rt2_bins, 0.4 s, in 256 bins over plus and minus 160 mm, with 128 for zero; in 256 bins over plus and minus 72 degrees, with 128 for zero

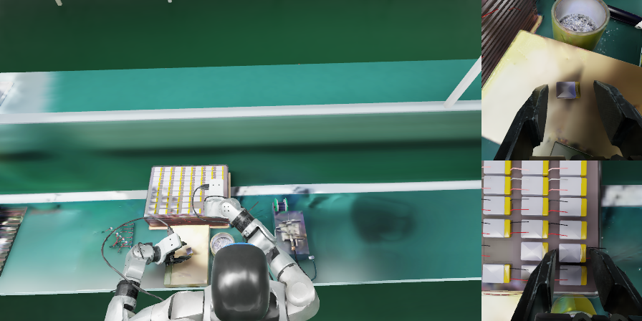R 365 83 106, 50 -1 -87, -1 -100 1, 33. L 210 197 70, 26 -73 -64, -94 -35 2, 43. Camera -99 0 1066, 56 0 -83, -2 -100 -2

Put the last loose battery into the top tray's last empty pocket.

0 128 128 138 128 128 128 157 127 128 116 128 128 128 122
